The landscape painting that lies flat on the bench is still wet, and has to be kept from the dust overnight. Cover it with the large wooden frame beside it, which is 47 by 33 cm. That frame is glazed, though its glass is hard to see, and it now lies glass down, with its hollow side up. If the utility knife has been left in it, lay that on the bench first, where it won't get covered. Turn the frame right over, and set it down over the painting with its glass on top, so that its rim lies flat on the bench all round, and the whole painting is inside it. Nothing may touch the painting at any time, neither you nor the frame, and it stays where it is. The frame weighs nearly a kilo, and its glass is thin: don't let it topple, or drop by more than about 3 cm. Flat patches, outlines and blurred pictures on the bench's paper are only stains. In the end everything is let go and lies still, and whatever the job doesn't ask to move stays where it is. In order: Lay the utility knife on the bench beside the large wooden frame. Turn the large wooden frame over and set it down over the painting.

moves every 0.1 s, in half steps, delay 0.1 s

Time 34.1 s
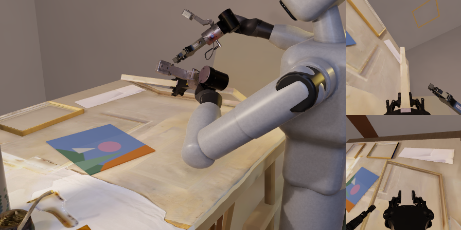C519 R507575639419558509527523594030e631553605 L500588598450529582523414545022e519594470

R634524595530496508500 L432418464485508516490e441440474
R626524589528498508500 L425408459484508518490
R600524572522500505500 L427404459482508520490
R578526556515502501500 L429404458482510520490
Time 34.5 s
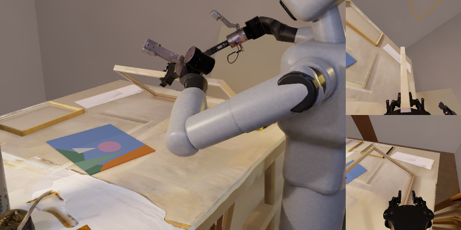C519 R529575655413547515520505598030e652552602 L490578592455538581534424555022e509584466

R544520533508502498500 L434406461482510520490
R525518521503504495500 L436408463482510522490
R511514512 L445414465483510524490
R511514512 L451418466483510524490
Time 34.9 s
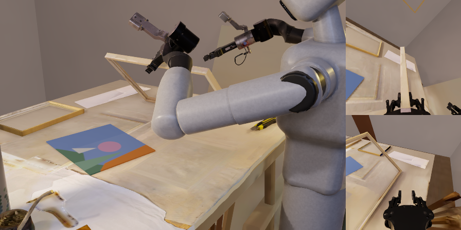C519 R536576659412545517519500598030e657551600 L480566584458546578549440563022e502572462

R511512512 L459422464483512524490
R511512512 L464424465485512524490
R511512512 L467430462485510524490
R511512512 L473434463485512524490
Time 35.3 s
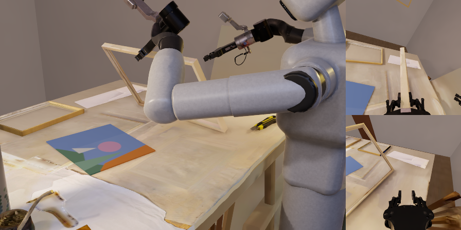C519 R536576659413546517519500598030e657551600 L474556578458552575564459565022e498561459

R511512512 L480434464485512526490
R508510510 L483432463485510526490e490434475
R506508507 L486418472485506526490e495422489
R503506505 L483404479486502528490
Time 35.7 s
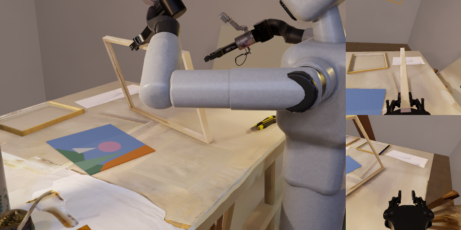C519 R537577660413546518520500598030e657551600 L472548571457556571575479562022e496551456

R503502503 L484402485489498525490
L488410490492498520490
L488430492497498515490e509436496
L490444494500500510490e509440486
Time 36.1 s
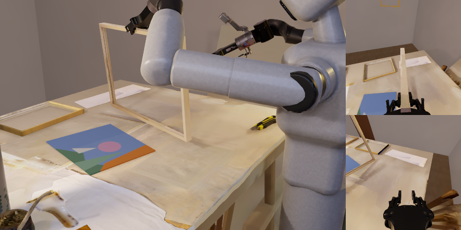C519 R537578661414547518521500598030e657551600 L469535569450557565578497563022e498539458

L490460492502498508490
L490470492503496505490
L495478497
L496478499
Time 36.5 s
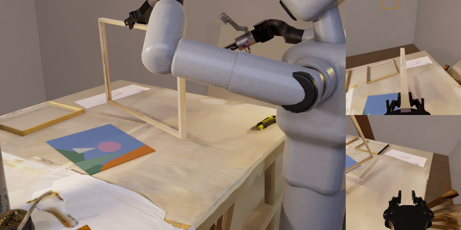C519 R537578661414547518521500598030e657551600 L469532568448557564578501563022e498533457

L495476497
L497476497
L498476498
L498476498
L498476498
L497478497
L497478497
L498482498
L498482498
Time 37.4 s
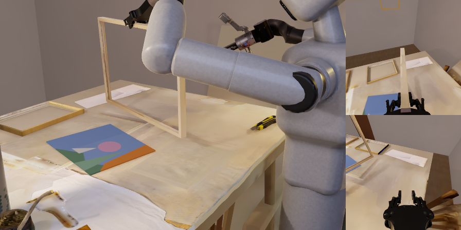C519 R537578661414547518521500598030e658551600 L468531568448556564578501563022e498533457

L498482498
L498484498
L498484498
L498484498
L498484498
L498484498
L500488498
L500494498
hold
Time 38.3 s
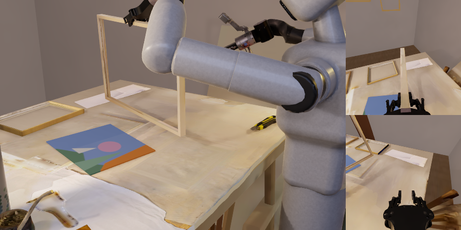C519 R537578661414547518521500598030e658551600 L468530568447555564577500563022e498532456

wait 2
L490498490
L479498478
L455498453
L439502438496500501490e491494441
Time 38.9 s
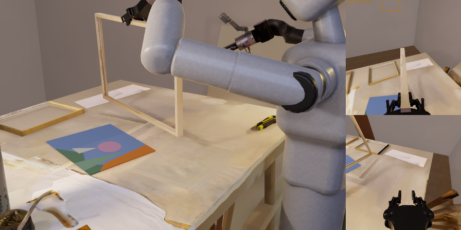C519 R537578661414547518521500598030e658551600 L465529565447555565578500563022e498533453

L420502417e493496430
L411498405
L404498399496496501490
L407500404
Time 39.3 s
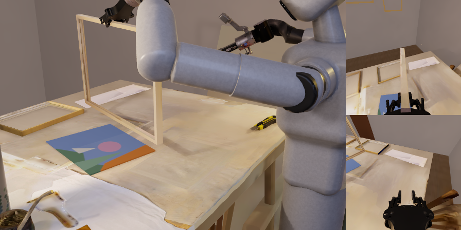C519 R537578661414547518521500598030e658551600 L450528549447555564578503563022e496533440

L409502406498498498490
L409502404498498498490
L411504403
L411502403496498501490
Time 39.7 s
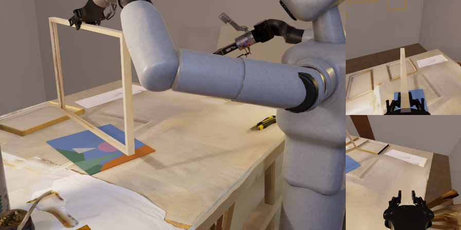C519 R537578661414547518521500598030e658551600 L432528530447557563578505562022e497534430

L415508412
L422516425
L434526445
L438530450
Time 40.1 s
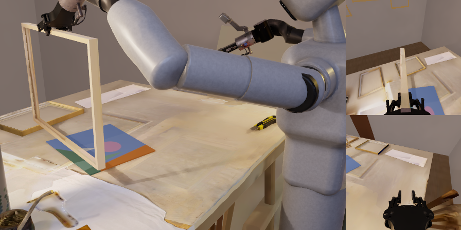C519 R537578661414547518521500598030e658551600 L416531514446557561578506563022e499532423

L458544466
L475552479
L490558494e501514479
L496558499e502512481
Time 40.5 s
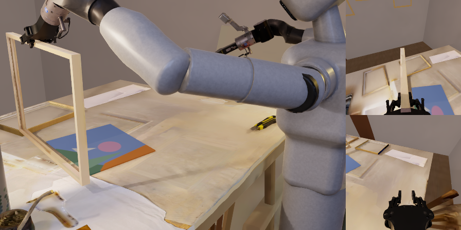C519 R537578661414547518521500598030e658551600 L408539507445557561577506563022e499533420

L498546498
L498538500
L503526503502500500514
L503524503502500498509
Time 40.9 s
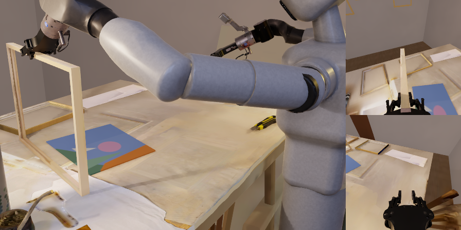C519 R537578661414547518521500598030e658551600 L408545507444556562577506564022e500536417

L502528502506500499507
L502530500512500499500
L502536498512502499500
L502536500512502499500
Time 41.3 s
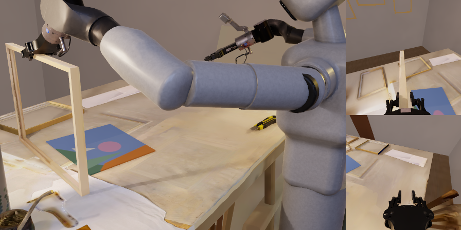C519 R537578661414547518521500598030e658551600 L408546508443549566577503564030e500539413

L504532501506500499479
L506534501497500497479
L514536509493500497485
L519538512491500498488
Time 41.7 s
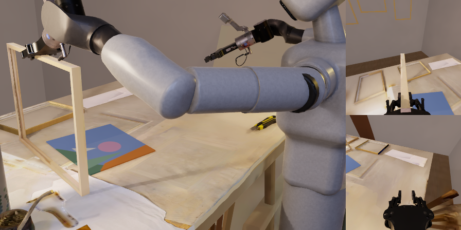C519 R537578661414547518521500598030e658551600 L408545508442544569577502564022e501541410

L534538525487500505488
L547540537482500510488
L564546549479500515490
L572550556475500518490
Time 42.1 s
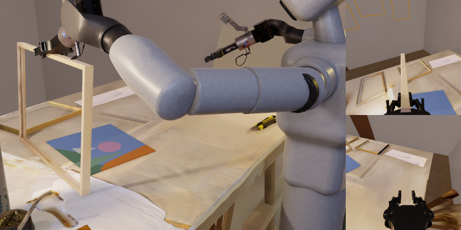C519 R537578661414547518521500598030e658551600 L416545514438543565576513564022e501541410

L577558561474502520490
L584564565472504523490
L584572565473502525490e482532539
L580578566473502525490e480538549
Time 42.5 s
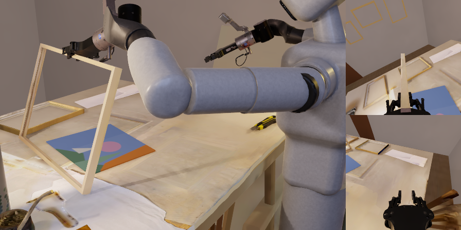C519 R537578661414547518521500598030e658551600 L430550526429539559571537560022e500543414

L575584561474502522490
L573588560474502522490
L570596556473500525490
L567600553473500525490
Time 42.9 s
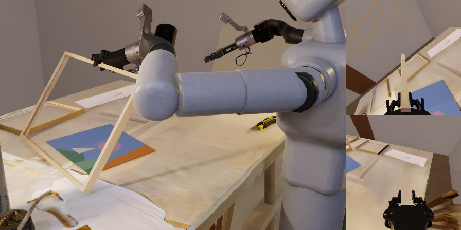C519 R537578661414547518521500598030e658551600 L445560538422533553561560552022e496548425

L562604550476502520490
L559606544479502517490
L500500500500500500490
L500500500500500500490
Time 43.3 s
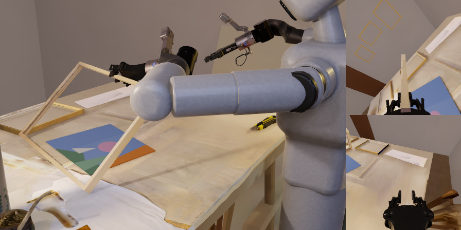C519 R537578661414547518521500598030e658551600 L455572547418528550553572545023e495552435

L474462483506492509486
L505512503497500503487
L504510501498500500487
L502508500498500500487
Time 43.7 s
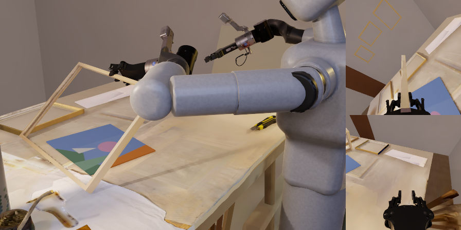C519 R537578661414547518521500598030e658551600 L454568546417526549551572547022e495552435

L500508500
L507520505494500501490
L515530511491498504490
L527554521485498507490
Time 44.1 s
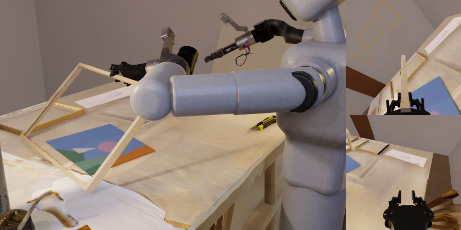C519 R537578661414547518521500598030e658551600 L455569546417526549550574546022e495553437

L535572527481500508490
L538590531482500510490
L540602532484500510490
L537612529485500507490
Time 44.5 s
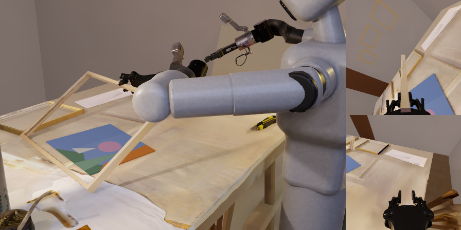C519 R537578661414547518521500598030e658551600 L461580552414523546543581539022e495558446

L531614522485500507490
L526612515484500510490
L521612510484498510490
L513602503485498507490e525568521
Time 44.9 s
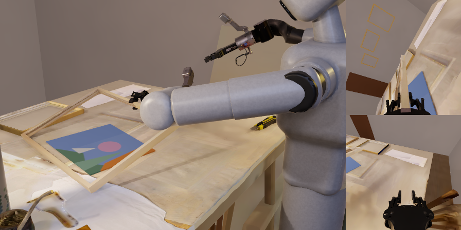C519 R537578661414547518521500598030e658551600 L467598558413519545536587533024e498567455

L508590498487498507490e525566511
L505574495490498502490
L505560495490498502490
L503544493493498504490
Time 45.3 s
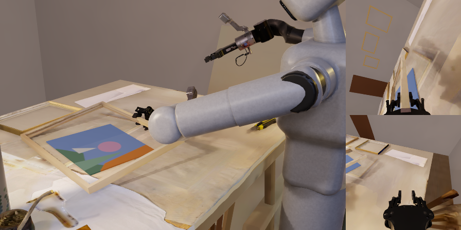C519 R537578661414547518521500598030e658551600 L469610559412517544531591528025e502576458

L501538494493498504490e514532497
L501526494494498501490e511526493
L500518492
L501514494
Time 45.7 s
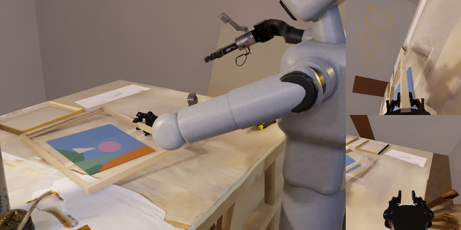C519 R537578661414547518521500598030e658551600 L469614559411516543529592526025e504580459

L501514494
L501514494
L501512494
L501512494
L499510496
L499510496
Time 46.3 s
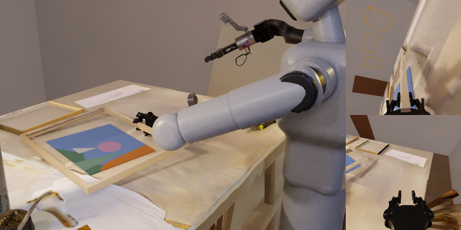C519 R537578661414547518521500598030e658551600 L469615559411516543529592525025e504580459

L501510496
L501510496
L501510496
L501510496
L501510496
L499508496
L499506496
L500506498
L500506498
L500506498
L500506498
L500506498
L500506498
L500506498
L500506498
L504504501
L507504503
L512504508
L517504513
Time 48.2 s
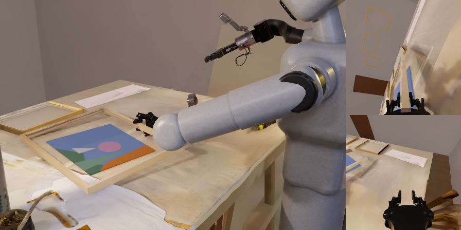C519 R537578661414547518521500598030e658551600 L469615559411516542528593525025e504581459

L520506516e515526503
L522508518e517530502
L519508512
L516508509
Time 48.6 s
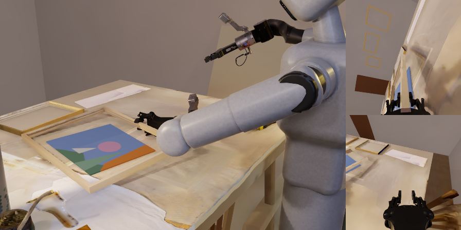C519 R537578661414547518521500598030e658551600 L470615560410515541527593525024e506584460

L516508507
L516508507
L516508507
L516508507
L516508507
L516508507
L516508507
L516508507
L516508507
L516508507
L516508507
L511510504
L506512501
L506512501499504496530
L506512501499504496530
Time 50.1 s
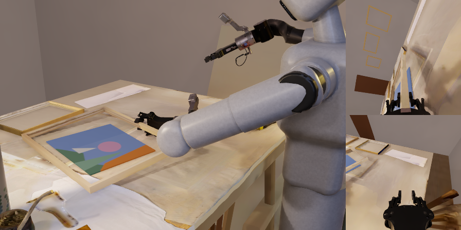C519 R537578661414547518521500598030e658551600 L470615560410515542527593526027e506584460

L506512499499502496524e508518490
L506512499497502497506e510522490
L505514497
L505512497
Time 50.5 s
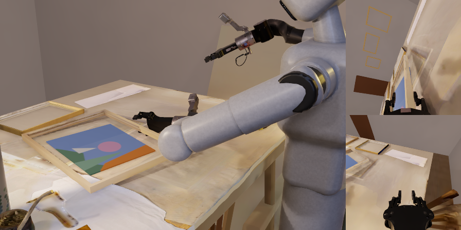C519 R537578661414547518521500598030e658551600 L470615560411515542528593526052e507586458

L507512503497504497500
L510512508497506497500
L514512517498508498500e502506500
L519512522500512498500e502504502
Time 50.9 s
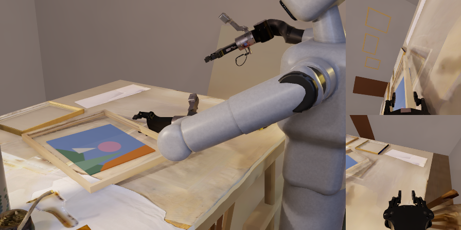C519 R537578661414547518521500598030e658551600 L470615561411515544528593525052e507586458

L527508531499516496500
L531502536497520495500
L536478541497522497500
L536454541500522498500
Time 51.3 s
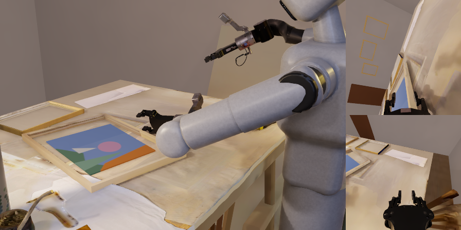C519 R537578661414547518521500598030e658551600 L474615566417517553532592521053e505583459

L531428540502520502500
L529420537502518502500
L523436530502514502500
L517454521502510502500
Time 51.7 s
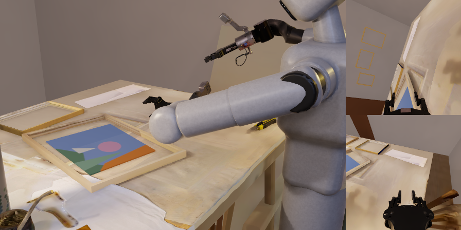C519 R537578661414547518521500598030e658551600 L479603573424518563535592517054e502575460

L510476510500506502500
L508488506
L507496503
L505496503
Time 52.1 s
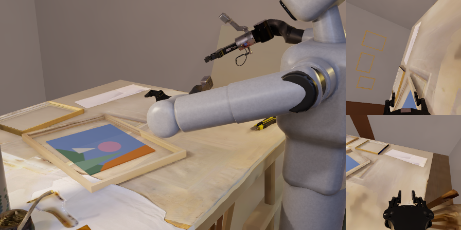C519 R537578661414547518521500598030e658551600 L480600575426517565535592516054e501572460

L505496503
L505496503
L507496503
L505496503
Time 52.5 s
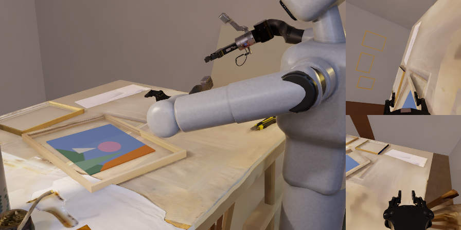C519 R537578661414547518521500598030e658551600 L480600575426517565535592516054e501572460

L505496503
L505496503
L504496501
L505496503
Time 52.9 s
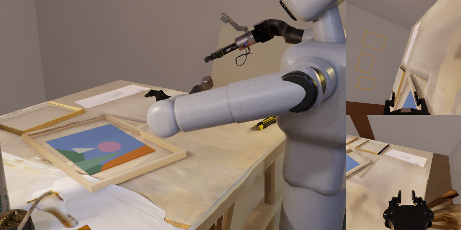C519 R537578661414547518521500598030e658551600 L480599575426517565535592516054e501572460

L505496503
L502498502
L502498502
L504496501
